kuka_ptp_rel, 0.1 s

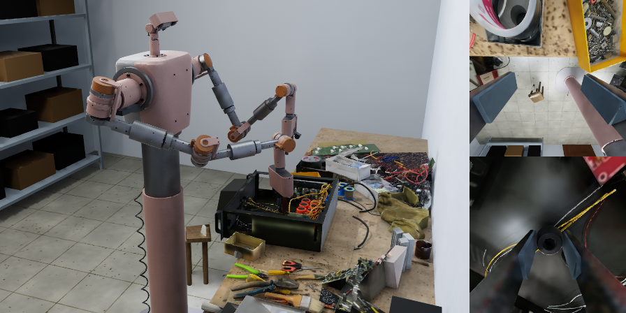R joints 161 -107 -146 -33 47 88 0, 534 6 36, 7 6 -100, 67 -75 0, 31. L joints -115 -86 103 -109 -14 132 -19, 456 405 139, 0 -2 -100, -1 -100 2, 78. Camera 941 -1678 879, -32 88 -34, 94 34 0

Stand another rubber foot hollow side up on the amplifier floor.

R: PTP_REL {A1 0.06, A2 -0.11, A3 0.07, A4 0.24, A5 0.07, A6 -0.20, A7 -0.11}
R: GRIP(18.2)
